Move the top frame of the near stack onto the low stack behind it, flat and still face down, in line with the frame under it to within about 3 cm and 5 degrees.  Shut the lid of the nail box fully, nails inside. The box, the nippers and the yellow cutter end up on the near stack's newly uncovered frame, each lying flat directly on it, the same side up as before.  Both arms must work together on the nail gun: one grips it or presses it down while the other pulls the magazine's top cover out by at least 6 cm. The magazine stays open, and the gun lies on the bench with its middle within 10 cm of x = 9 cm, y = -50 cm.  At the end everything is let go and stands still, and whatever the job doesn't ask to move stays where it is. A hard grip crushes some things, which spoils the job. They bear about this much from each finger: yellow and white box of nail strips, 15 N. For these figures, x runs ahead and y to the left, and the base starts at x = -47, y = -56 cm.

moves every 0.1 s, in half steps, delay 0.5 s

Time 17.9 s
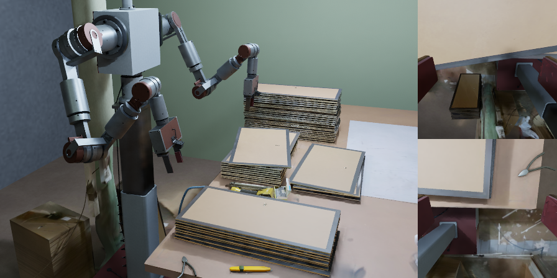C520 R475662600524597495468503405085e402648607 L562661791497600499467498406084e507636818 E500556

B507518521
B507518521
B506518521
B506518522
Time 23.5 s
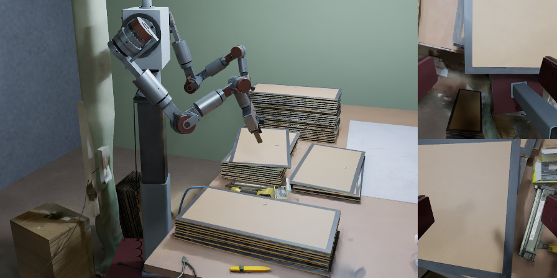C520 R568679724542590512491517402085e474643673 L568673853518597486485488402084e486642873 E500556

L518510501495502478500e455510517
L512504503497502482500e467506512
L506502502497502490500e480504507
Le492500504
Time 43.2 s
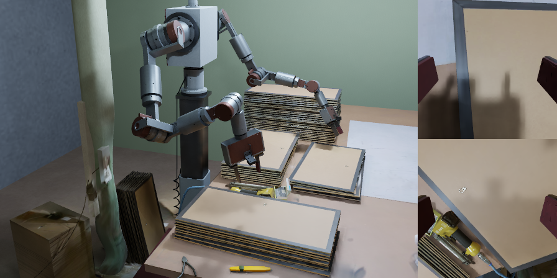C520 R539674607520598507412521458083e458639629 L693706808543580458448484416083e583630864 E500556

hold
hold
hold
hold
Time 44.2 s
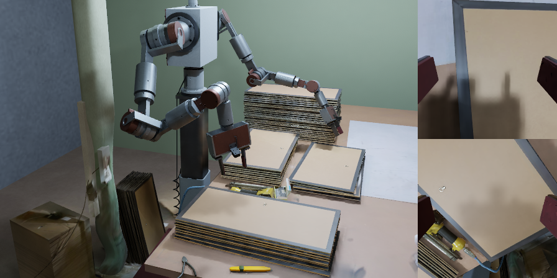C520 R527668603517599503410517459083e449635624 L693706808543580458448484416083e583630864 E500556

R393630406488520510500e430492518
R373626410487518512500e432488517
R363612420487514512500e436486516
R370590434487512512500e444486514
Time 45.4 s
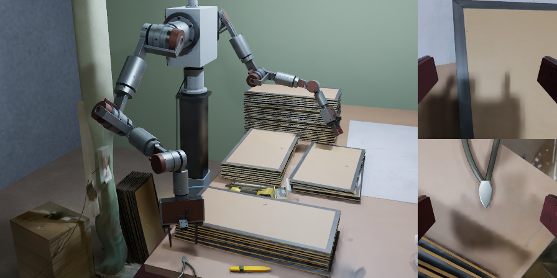C520 R481721564503599484401500483083e420632632 L693706808543580458448484416083e583630864 E500556

R505524496500500500460
R505522496500500500479
R505522496500500500495
R504524494
R503522497
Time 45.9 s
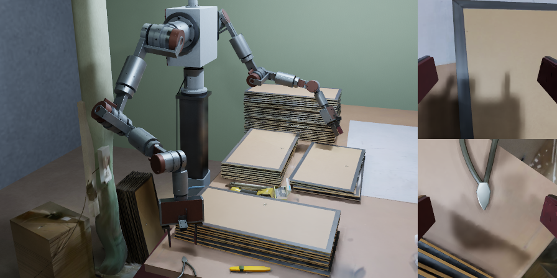C520 R480721564503599483401500484074e420632632 L693706808543580458448484416083e583630864 E500556

R503522497
R503526497
R504516499
R504516499
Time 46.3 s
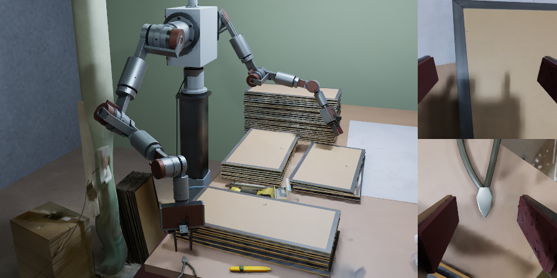C520 R481726563503599483401500484045e423633632 L693706808543580458448484416083e583630864 E500556

R501522497
R502522499
R502522499
R501512497500498500460
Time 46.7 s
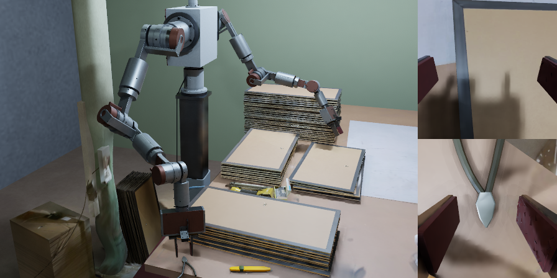C520 R482731562503599483401500484044e425634632 L693706808543580458448484416083e583630864 E500556

R502504499500498500460
R500500500500500500475
R500500500500500500481
R500500500500500500481
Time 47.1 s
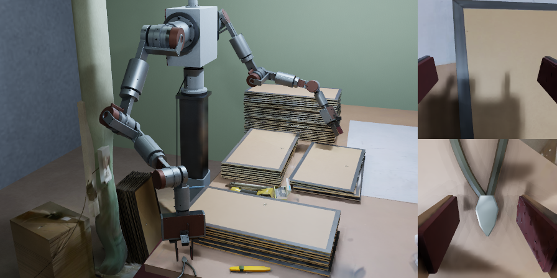C520 R482735562503599483401500484044e427635632 L693706808543580458448484416083e583630864 E500556

R500500500500500500481
hold
hold
R500488500
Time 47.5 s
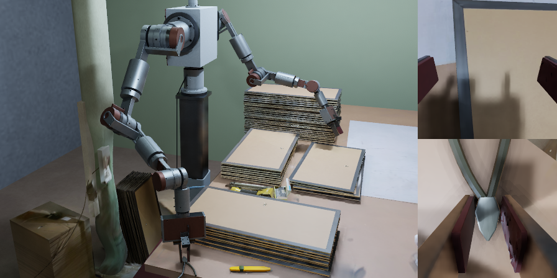C520 R482736561503599483401500483020e428636632 L693706808543580458448484416083e583630864 E500556

R500476500
R500472500
R500472500
R500472500
R500474500
R500474500
R500472500
R497472499
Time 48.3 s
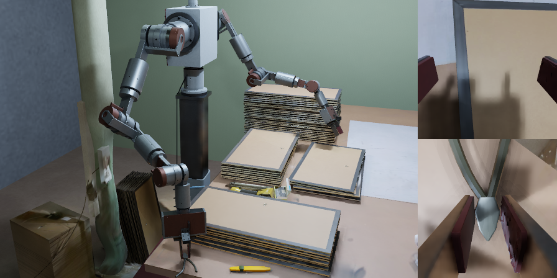C520 R483732562503599483402500482020e427635632 L693706808543580458448484416083e583630864 E500556

R497472499
R500472500
R500474500
R500474500
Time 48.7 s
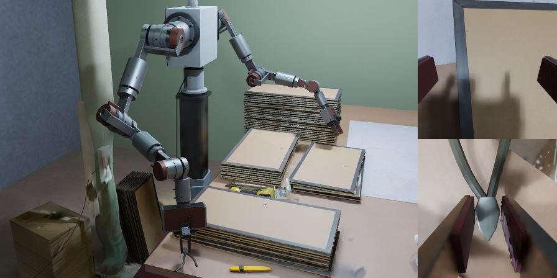C520 R483726562503599483402500482020e424633631 L693706808543580458448484416083e583630864 E500556

R500472500
R500472500
R500472500
R500472500
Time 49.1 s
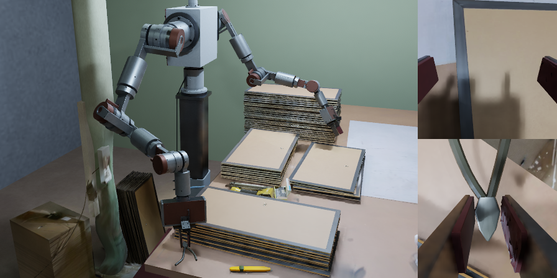C520 R483720562503599483402500482020e422631630 L693706808543580458448484416083e583630864 E500556

R499474498
R497486499
hold
hold
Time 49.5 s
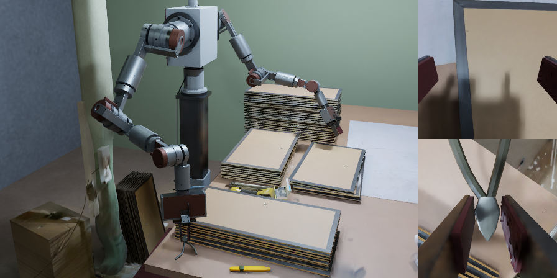C520 R483714562503599483402500482020e420630629 L693706808543580458448484416083e583630864 E500556

hold
hold
R509500510e503504503
R530496535506496500490e513512506
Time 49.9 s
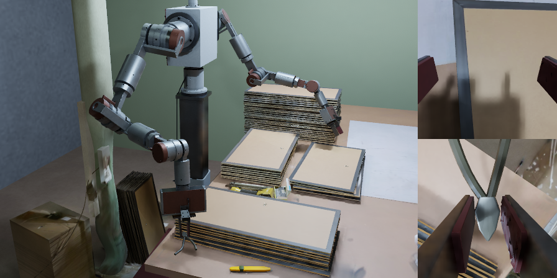C520 R482710561503599483402500482020e419628628 L693706808543580458448484416083e583630864 E500556

R554490569512490498490e526522510
R578480599516484499490e539530517
R592470624521480500490e553536521
R601454640521476500490e564540524
R599440651519474500490e572540527
R590428656519472500490e579538529
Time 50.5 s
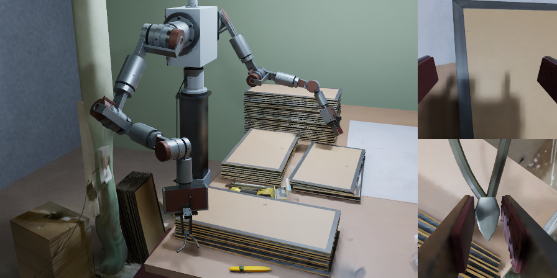C520 R486709567503599486402500481020e421630629 L693706808543580458448484416083e583630864 E500556

R578418651517468501490e585534529
R564412641511468501490e589530528
R547410628507470502490e586524527
R530416612505472503490e581516524
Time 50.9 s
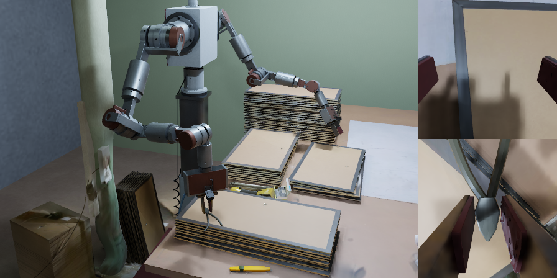C520 R505701594504600502406504466020e433637633 L693706808543580458448484416083e583630864 E500556

R519424593503476501490e572512523
R510438572500480500490e561508520
R506454551500484500490e545504515
R501474529500492500490e528502508
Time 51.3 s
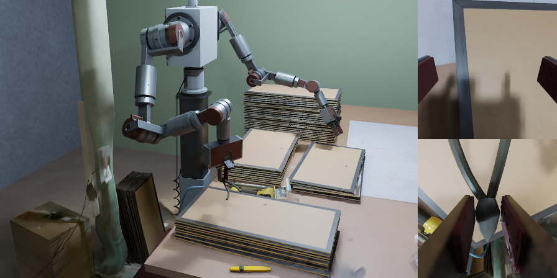C520 R519684625500599513416507446020e450644639 L693706808543580458448484416083e583630864 E500556

R501490510e511500503
hold
hold
hold
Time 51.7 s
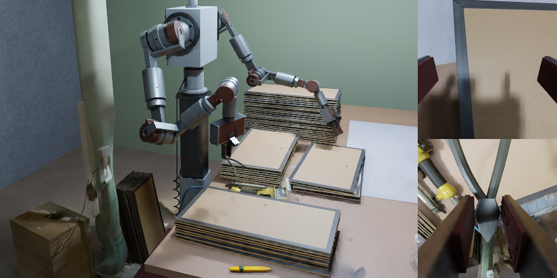C520 R522669643496599514426507433020e464646643 L693706809543580458448484416083e583630864 E500556

hold
R512508511502496499490e507502508
R543532543506486498490e522510531
R584564591510474497490e541518563
